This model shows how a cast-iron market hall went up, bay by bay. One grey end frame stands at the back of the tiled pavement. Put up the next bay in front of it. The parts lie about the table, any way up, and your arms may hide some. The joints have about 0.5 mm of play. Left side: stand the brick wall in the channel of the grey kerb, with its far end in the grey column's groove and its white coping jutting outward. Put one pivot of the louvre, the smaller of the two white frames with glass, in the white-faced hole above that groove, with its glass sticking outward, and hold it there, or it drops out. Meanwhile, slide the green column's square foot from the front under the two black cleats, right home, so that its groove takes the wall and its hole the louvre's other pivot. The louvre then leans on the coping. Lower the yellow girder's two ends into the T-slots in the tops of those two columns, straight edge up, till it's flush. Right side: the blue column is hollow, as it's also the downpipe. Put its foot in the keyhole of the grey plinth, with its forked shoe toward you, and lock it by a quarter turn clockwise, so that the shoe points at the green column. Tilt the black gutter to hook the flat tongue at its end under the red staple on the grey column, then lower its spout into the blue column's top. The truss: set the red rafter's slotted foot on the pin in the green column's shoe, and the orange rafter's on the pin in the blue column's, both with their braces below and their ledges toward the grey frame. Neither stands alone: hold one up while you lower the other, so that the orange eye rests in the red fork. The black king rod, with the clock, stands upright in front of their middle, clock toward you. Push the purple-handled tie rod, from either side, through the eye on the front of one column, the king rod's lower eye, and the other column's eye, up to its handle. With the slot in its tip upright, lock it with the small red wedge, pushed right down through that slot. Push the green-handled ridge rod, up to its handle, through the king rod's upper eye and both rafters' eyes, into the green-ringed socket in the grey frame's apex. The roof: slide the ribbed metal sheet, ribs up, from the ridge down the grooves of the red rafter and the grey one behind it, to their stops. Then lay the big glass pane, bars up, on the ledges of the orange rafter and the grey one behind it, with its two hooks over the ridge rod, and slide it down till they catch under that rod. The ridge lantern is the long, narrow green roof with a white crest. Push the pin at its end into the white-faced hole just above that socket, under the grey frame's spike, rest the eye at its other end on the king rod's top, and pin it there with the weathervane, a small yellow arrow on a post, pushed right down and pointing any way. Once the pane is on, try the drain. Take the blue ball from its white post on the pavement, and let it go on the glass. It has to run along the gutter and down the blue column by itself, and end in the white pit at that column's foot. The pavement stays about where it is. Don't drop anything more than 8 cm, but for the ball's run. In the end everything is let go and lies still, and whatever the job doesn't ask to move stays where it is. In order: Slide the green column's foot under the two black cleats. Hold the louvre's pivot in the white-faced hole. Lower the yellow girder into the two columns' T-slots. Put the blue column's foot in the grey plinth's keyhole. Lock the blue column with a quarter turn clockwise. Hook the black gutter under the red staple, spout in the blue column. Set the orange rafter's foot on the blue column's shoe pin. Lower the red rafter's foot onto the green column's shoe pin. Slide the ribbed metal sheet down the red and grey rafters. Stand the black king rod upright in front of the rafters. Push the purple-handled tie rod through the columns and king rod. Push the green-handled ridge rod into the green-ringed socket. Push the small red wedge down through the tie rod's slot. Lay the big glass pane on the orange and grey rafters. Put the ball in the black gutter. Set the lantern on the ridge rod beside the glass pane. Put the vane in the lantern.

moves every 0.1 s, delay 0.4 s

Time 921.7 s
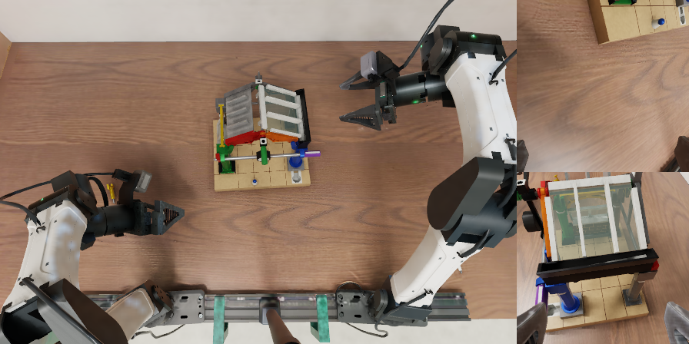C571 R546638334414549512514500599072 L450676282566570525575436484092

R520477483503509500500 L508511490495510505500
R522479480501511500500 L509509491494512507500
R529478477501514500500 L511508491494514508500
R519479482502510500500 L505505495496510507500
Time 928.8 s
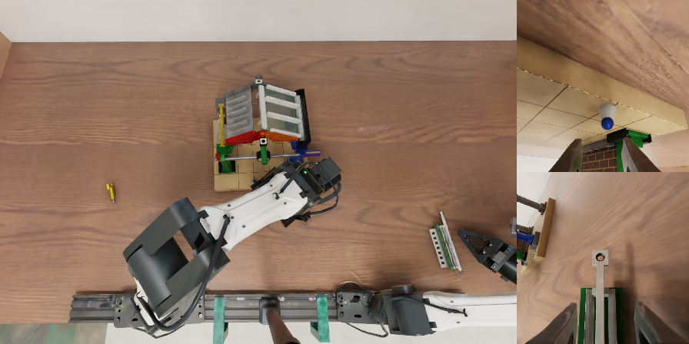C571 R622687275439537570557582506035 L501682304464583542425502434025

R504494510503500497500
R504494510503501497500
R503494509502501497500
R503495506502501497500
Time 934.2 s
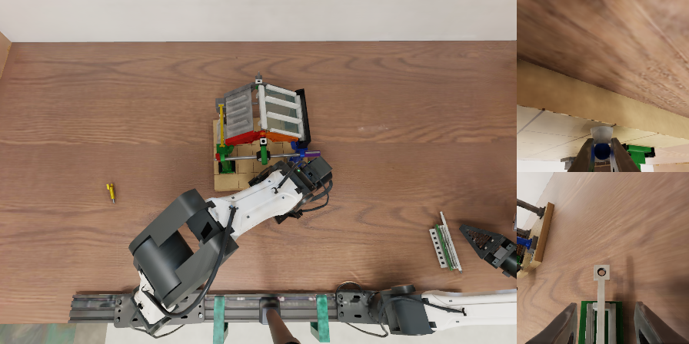C571 R623686277440537571560580509035 L498688306461582543425500433011

hold
hold
hold
L501498500
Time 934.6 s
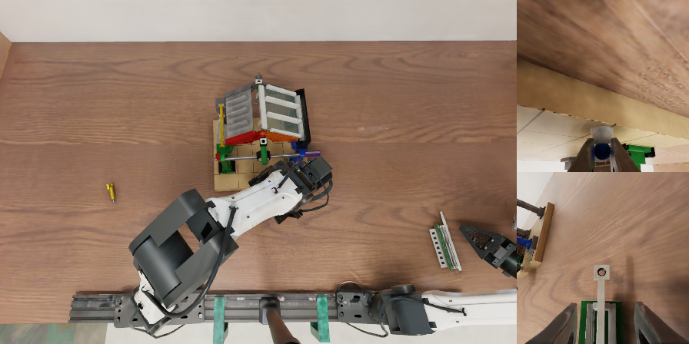C571 R623686277440537571560580509035 L498688306461582543425500433011

L503494498
L505491496
L509482492
L513474488
L520471484502499495500
L530472488505498488500
L538478490506494481500
L541486489505491476500
L544493486503489472500
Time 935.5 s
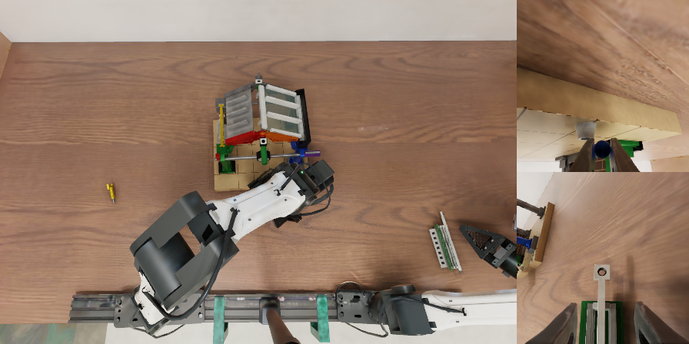C571 R623686277440537571560580508035 L497686302458581541425495434010

L546495483502488470500
L544496479500488470500
L542498475498488471500
L535491475495488472500
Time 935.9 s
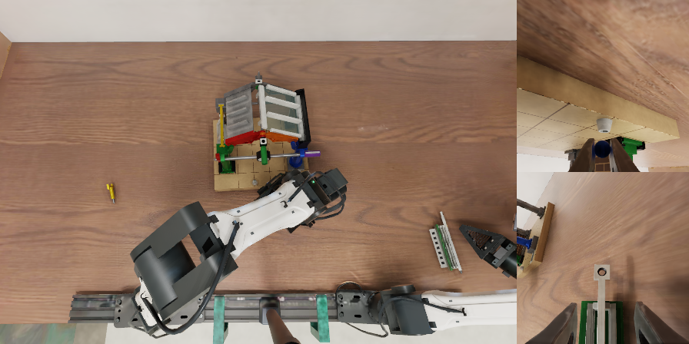C571 R623686277440537571560580508035 L507684300468584544429510430010

L531483477494487473500
L522462484493485473500
L514446489493484473500
L508433491492484473500
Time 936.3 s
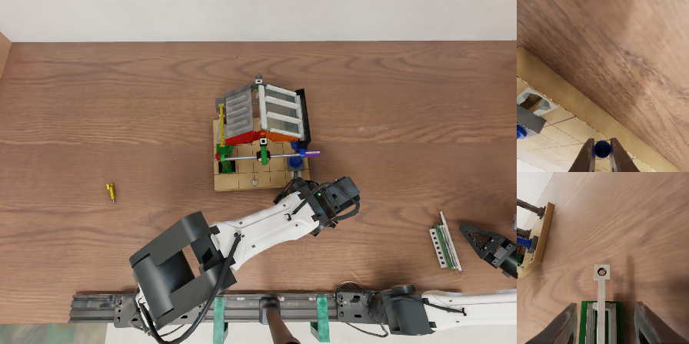C571 R623686277440537571560580508035 L519685296487589544442529424010

L508424495493483471500
L504420494493483470500
L501421491493484471500
L496422486492485471500
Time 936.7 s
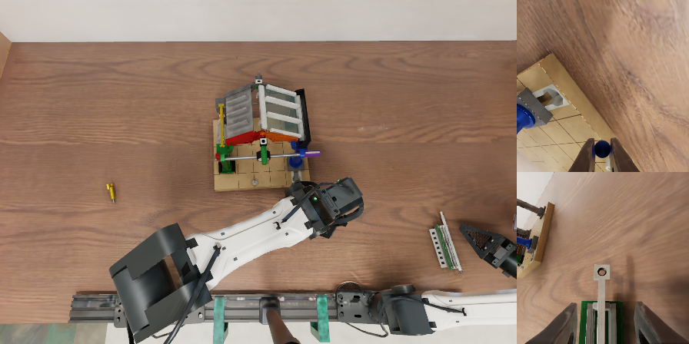C571 R623686277440537571560580508035 L520675292499592538460535415010

L493422483492485471500
L489423480492485472500
L487425478492486472500
L496441493491485474500
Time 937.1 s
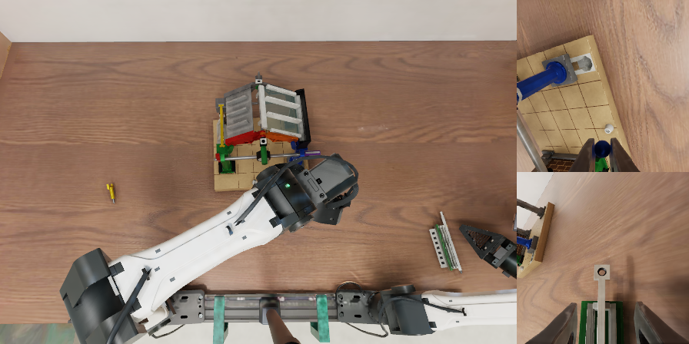C571 R623686277440537571560580508035 L517653291513593535484537408010

L505456508491483476500
L514477523491484480500
L519491529490485484500
L521498534491487487500
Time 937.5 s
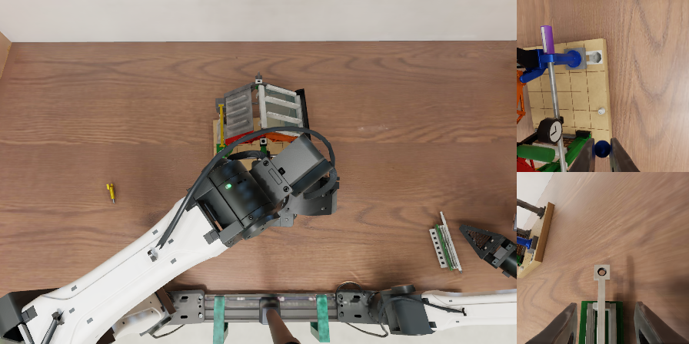C571 R623686277440537571560580508035 L510633287529590534508533406010

L519499536492487487500
L517496537493487486500
L515496537494487486500
L514493524495492489500
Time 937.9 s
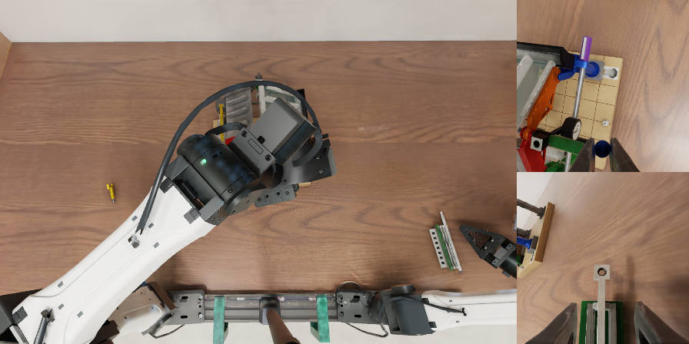C571 R623686277440537571560580508035 L513631298534588534529524407010

L511495524495492489500
L511495530496491488500
L509498538495489488500
L509498527495492490500
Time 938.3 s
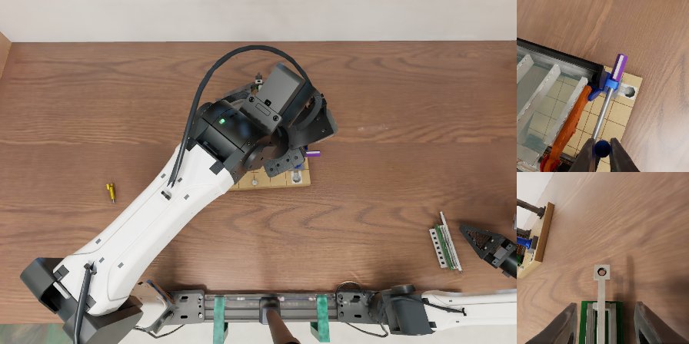C571 R623686277440537571560580508035 L515635311536587535544517412010

L508498525496493490500
L508496525497493489500
L507496527498493489500
L506498523497494490500
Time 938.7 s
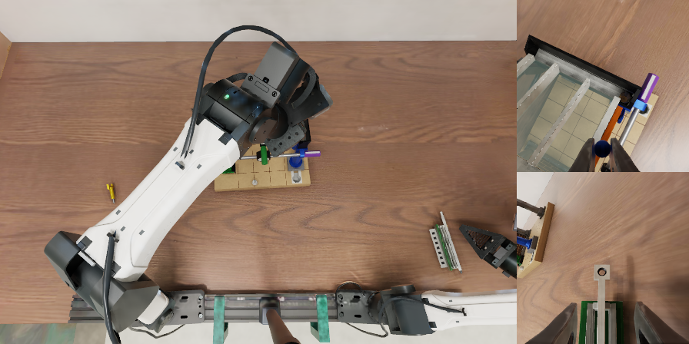C571 R623686277440537571560580508035 L515638322537586535555511417010

L508496516498496492500
L509495512499498492500
L509495509499499493500
L508497507499499493500
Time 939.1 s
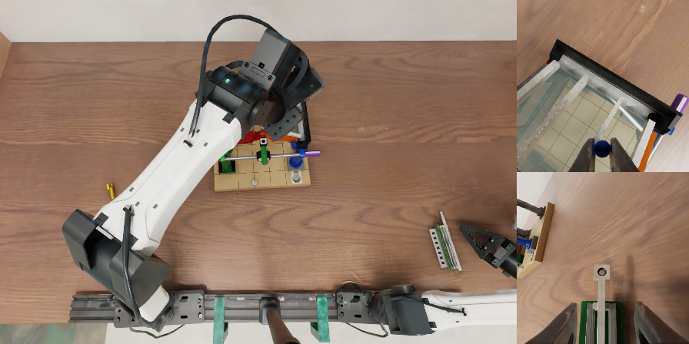C571 R623686277440537571560580508035 L514641330538585537563506422010

L507500506499499494500
L507501505498499494500
L505504501497500496500
L505508499496501497500
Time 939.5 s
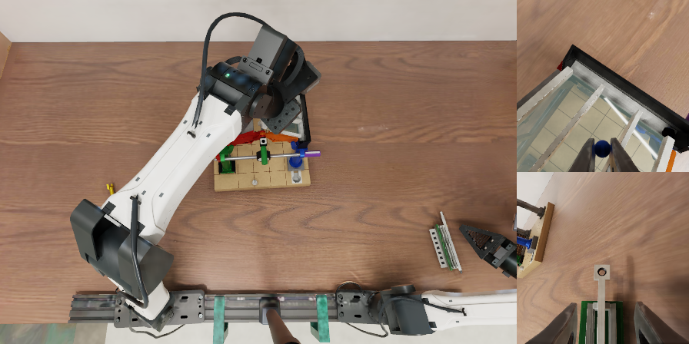C571 R623686277440537571560580508035 L514642333540584538565504424010

L505511498496501497500
L505510498497501497500
L505508497497501497500
L505503497497501497500
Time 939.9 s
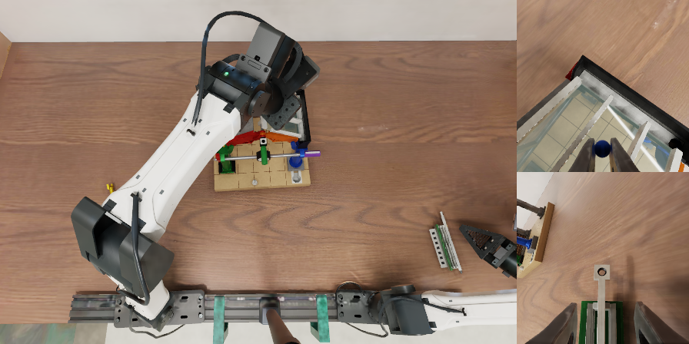C571 R623686277440537571560580508035 L515641335541582540566504425010

L505500497497501497500
L505499498497501497500
L505499498497501497500
L506499498497501496500
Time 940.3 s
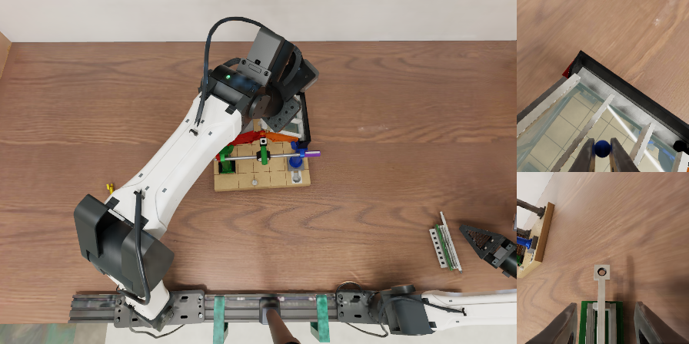C571 R623686277440537571560580508035 L515644335541582540566503425010

L506499498498501496500
L506499498498501496500
L505499498497501497500
L505500497497501497500
L505500497497501497500
L505499498497501497500
L505499498497501497500
L505499498497501497500
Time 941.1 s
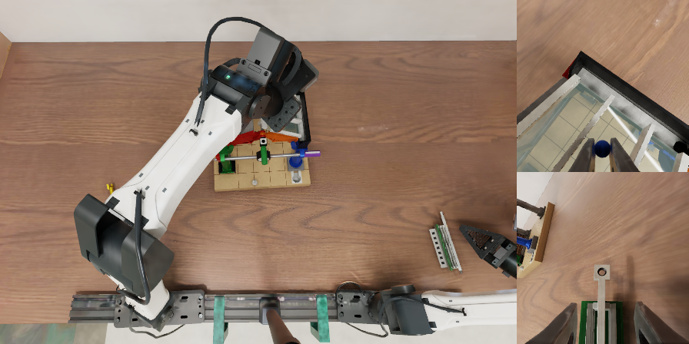C571 R623686277440537571560580508035 L515644335541582539566503425010

L506499498498501497500
L506499498498501497500
L505498498498501497500
L505498499498501497500
L505498499499501497514
L504498499499501497506
L504498499
L504498499
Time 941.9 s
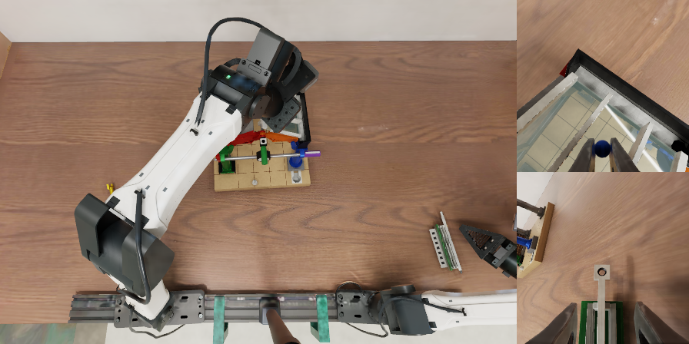C571 R623686277440537571560580508035 L515644335541582539566502425010

L504498499
L504498499
L504498499
L503498500
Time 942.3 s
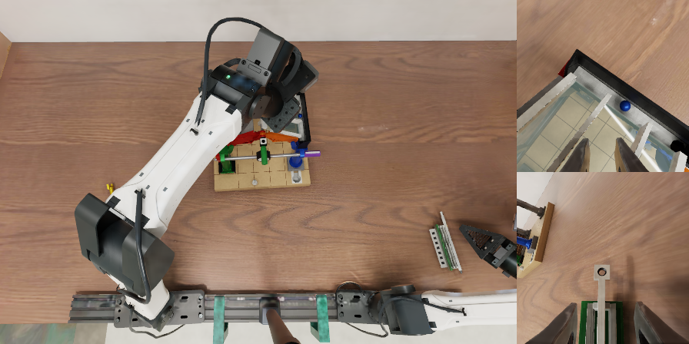C571 R623686277440537571560580508035 L515644335542582538566502425017

L502498500
hold
hold
hold
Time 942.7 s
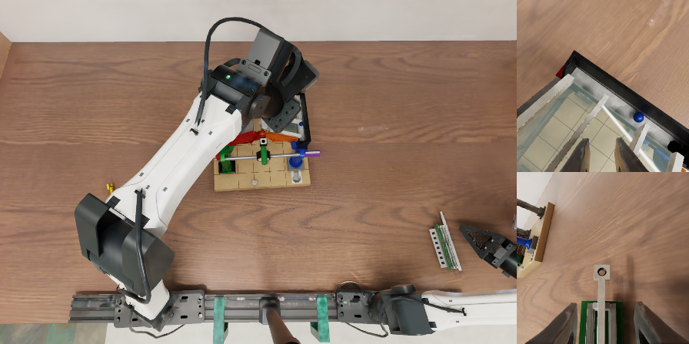C571 R623686277440537571560580508035 L516644335543582538566500425017

hold
hold
hold
hold
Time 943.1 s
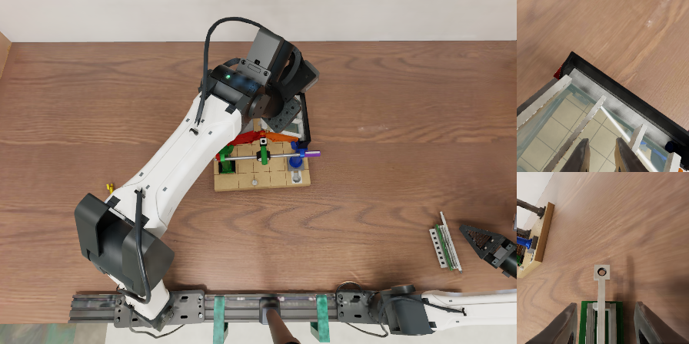C571 R623686277440537571560580508035 L516644334544582537566499425017

hold
hold
hold
hold
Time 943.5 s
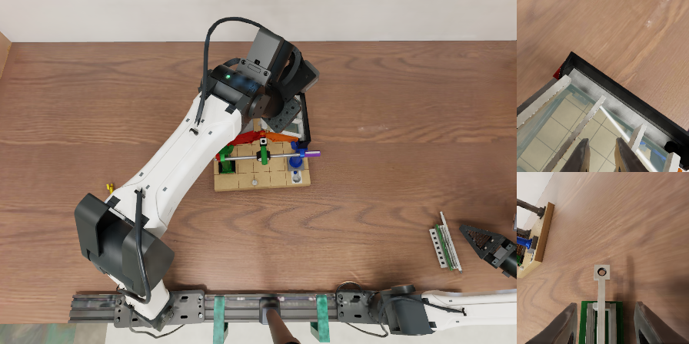C571 R623686277440537571560580508035 L516644334544582537566499425017

hold
hold
R498501502498498500500
R496503504496496500500
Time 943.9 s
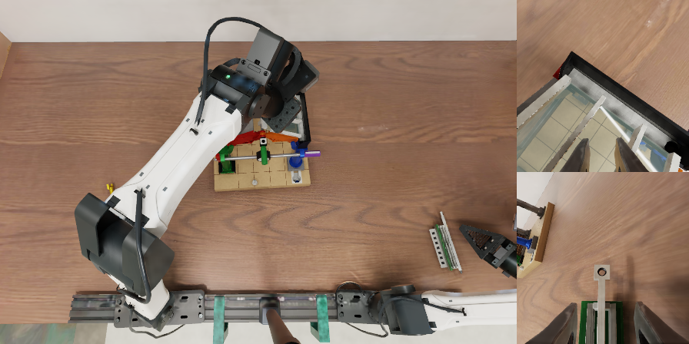C571 R623686277440537571560580508035 L516644334544582537566499425017

R491505509493491499500
R487508511490487498500
R487508512488485497500
R490508509488486496500
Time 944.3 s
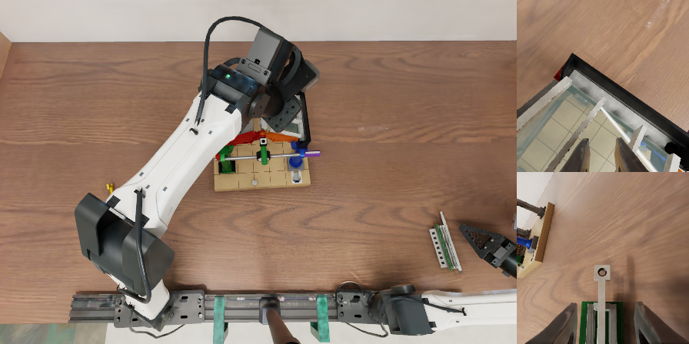C571 R622686278439537570559580508035 L516644335544582537566499425017

R495507507489488496500
R498506505491491495500
R500505504492492495500
R501504504493493496500
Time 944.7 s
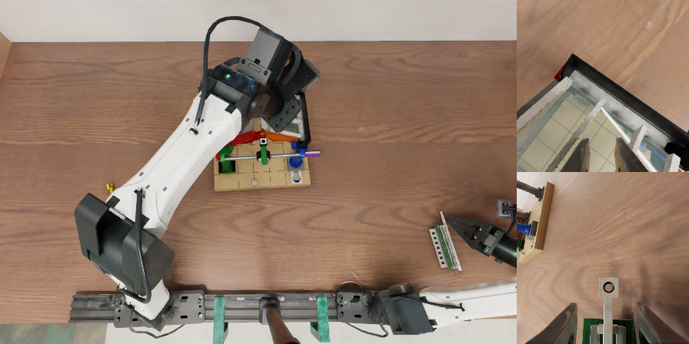C571 R616688283430543557558581510035 L516644335544582537566499425017

R502503504494493496500
R503503503496495496500
R503503502496495496500
R503504503496495496500
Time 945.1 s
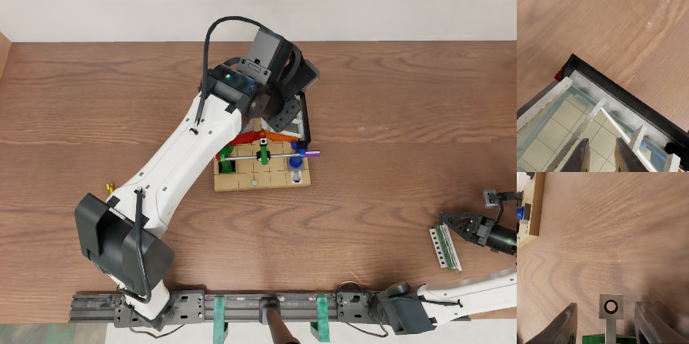C571 R614690285426548547558581509035 L516644335544582537566499425017

R504503502497496496500
R505502501498497497500
R507502500499498497500
R507502500499499497500
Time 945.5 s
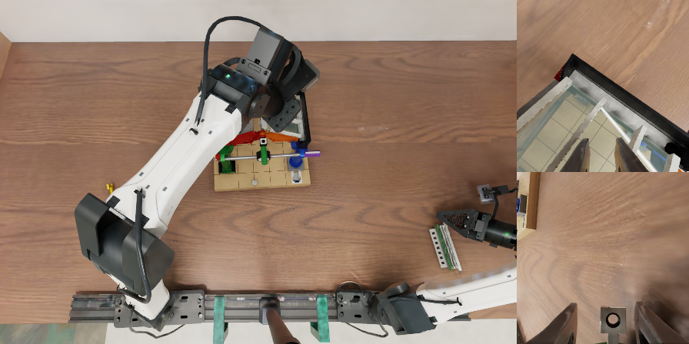C571 R612690286425551542559580508035 L516644335544582537566499425017

R506502500499499497500
R506502500
R506501500499498497500
R505501500
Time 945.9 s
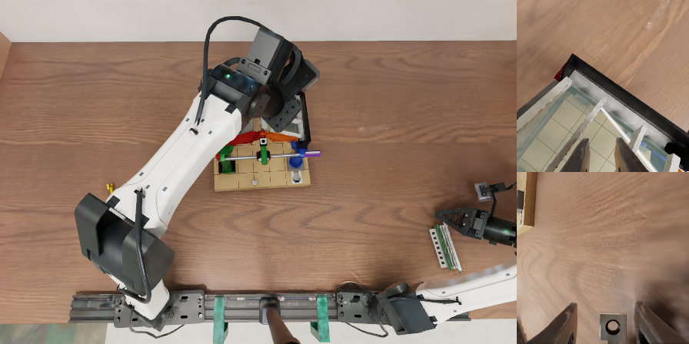C571 R612691286424552540559580508035 L516644335544582537566499425017

R506501500500498497500
R506501500
R506501500
R506501500
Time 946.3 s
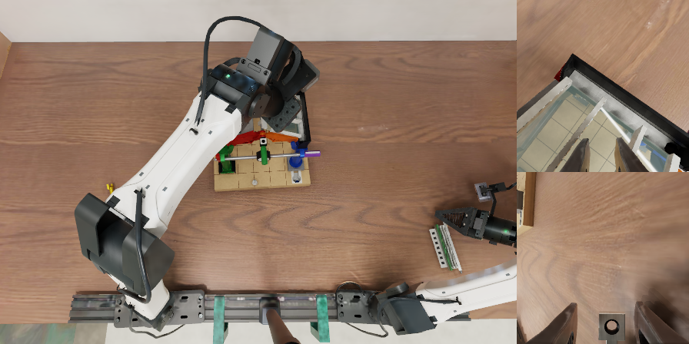C571 R612691286424552540559580508035 L516644335544582537566499425017

R506501500
R506501500
R506501500
R504501500
R502501500
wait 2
R501501500500500500466
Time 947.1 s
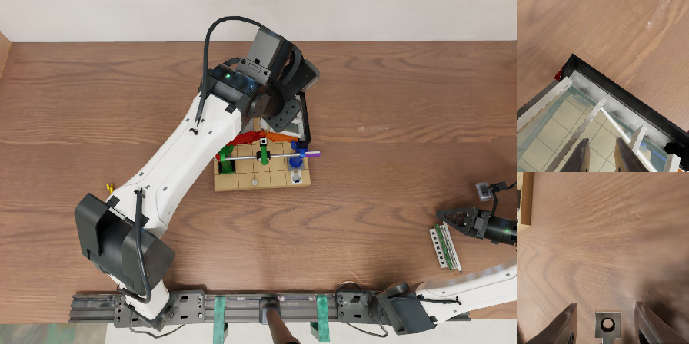C571 R613691286425554539561579508035 L516644335544582537566499425017

R501501500500500500466
R500501500500500500487
R500501500500500500487
R500501500500500500487
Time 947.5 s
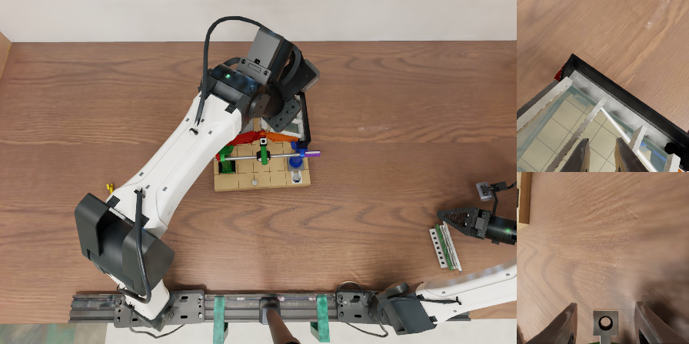C571 R614691286425554539561579508014 L516644335544582537566499425017

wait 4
R501495500502504501490 L500495500
R501489500505507501490 L500489500
R501477500509512502490 L500479499499499500500
R499465501513517503490 L499473498
R495463501512514498490 L497474495496495495529
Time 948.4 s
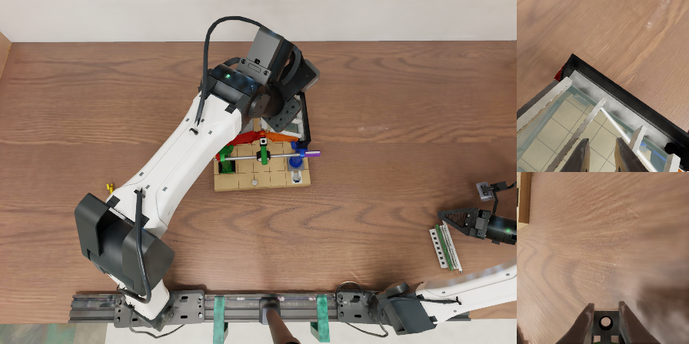C571 R614691286425554539561579508014 L516643335544582538566499425017

R490466501508509494490 L495479492494492492529
R485474500503503488490 L492486488489488489514
R481481497497499485490 L491483484488486486500
R474484500496497485490 L491479481488484484500
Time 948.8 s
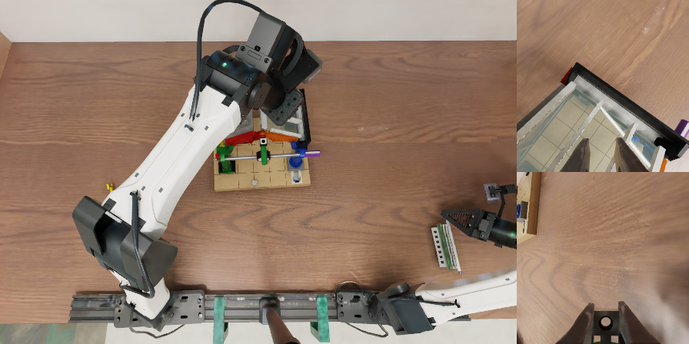C571 R613684286430551550563577508014 L516635334544581538567498425031

R468486502496495485490 L489477476487484483500
R464485505500495487490 L490481474486484483500
R461484508504494488490 L490486475484485484500
R468489506503496494490 L493492480487489488500
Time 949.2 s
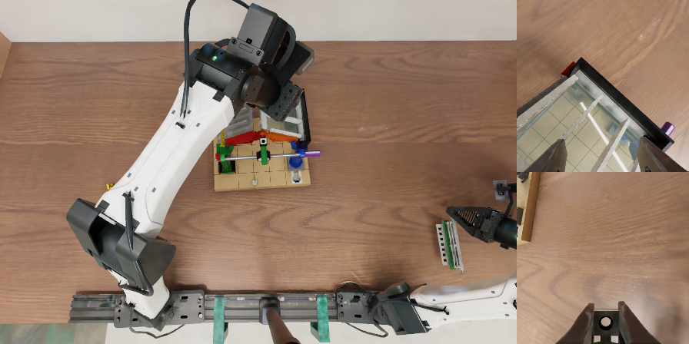C571 R610676287442563552578561513014 L513633333548581535575483436045

R467490505505496494490 L493492480487489488500
R464491506508495494490 L492493477486489488500
R467491503507496496490 L493492479489491490500
R466489503508496496490 L493490479488490489500
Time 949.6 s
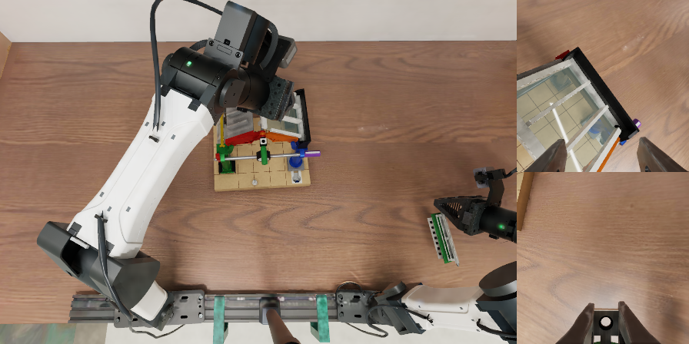C571 R599670290450571550587544524014 L511627328555577533580464452045

R462490503511494496490 L492490477486489488500
R466492501508495499490 L493494480488491490500
R464491500510495499490 L493493478487490489500
R461492500512493498490 L492493476486489488500
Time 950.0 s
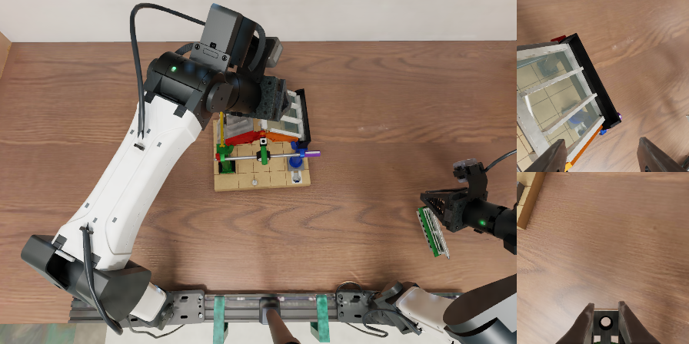C571 R591666292456572553589530534014 L509625325559574531580451465045

R466494497509495501490 L493494480488492491500
R465494495510494502490 L493492479487491490500
R462496494512492501490 L493493477485490489500
R454494491515489500490 L491493472482488487500
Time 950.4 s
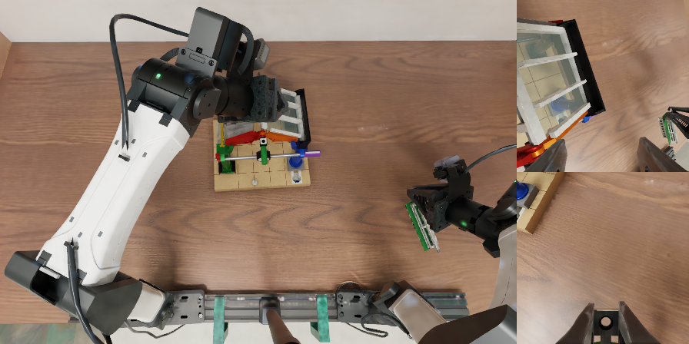C571 R581663294458569559588514546014 L507623320564572529577439481045

R454493490516488501490 L491492471481487486500
R455496487515487503490 L492492470480487485500
R457499485514487504490 L493493471479488485500
R460497489513486503490 L493494472479488486500
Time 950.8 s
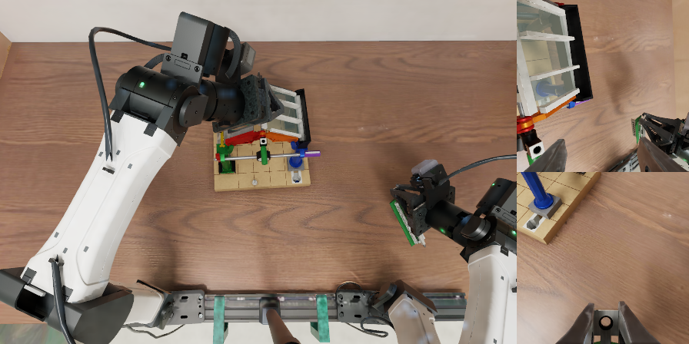C571 R570659293457562566583498556014 L505620317568568527571430498045

R462494493512486501490 L493494472478489486500
R464488499511486500490 L494495471478489486500
R466486504510487498490 L494496470478489486500
R479495504504493499490 L496499476483493490500
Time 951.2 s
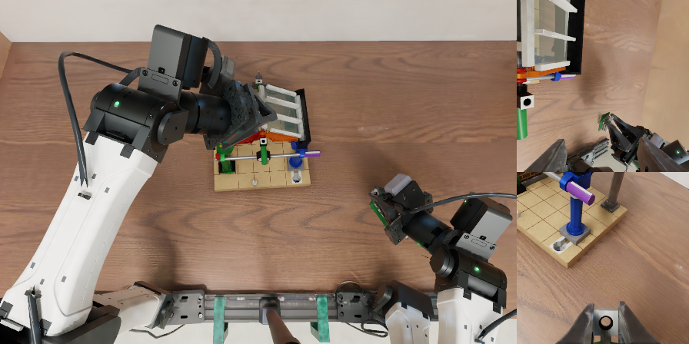C571 R557655290449548571572479566014 L502617310574563525559422521045

R481493504504495499490 L496499478484493490500
R478487506507495499490 L496500479484493491500
R478486506507494499490 L496501479485494492500
R478484504506495500490 L497499482488496493500
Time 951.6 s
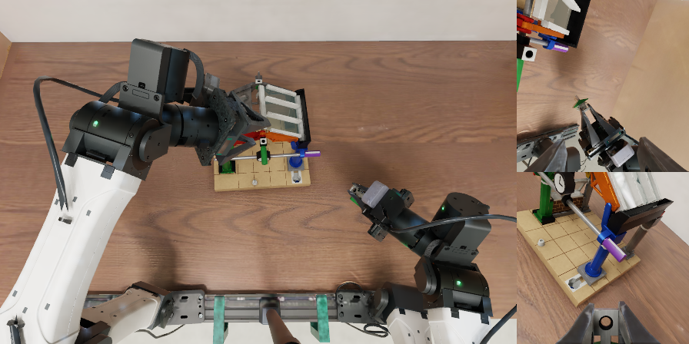C571 R544648290437537568558465573014 L500615304579557523545421542045

R477479504508495501490 L497502484489497494500
R475473503510495502490 L498504485490497495500
R475470501510495503490 L498505486492498496500
R475469499509495504490 L499504489495499498500
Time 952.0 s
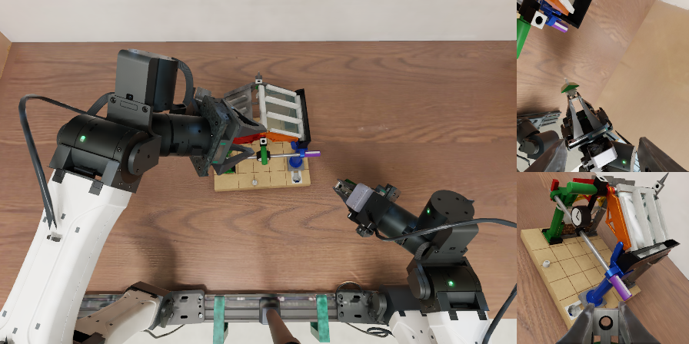C571 R536643291431531565550456575014 L499613300581554522536424554045

R474467498509495505490 L499503491497500499500
R484477500506499504490 L499504492
R485478498505499505490 L499504492
R483474495506498506490 L499504492
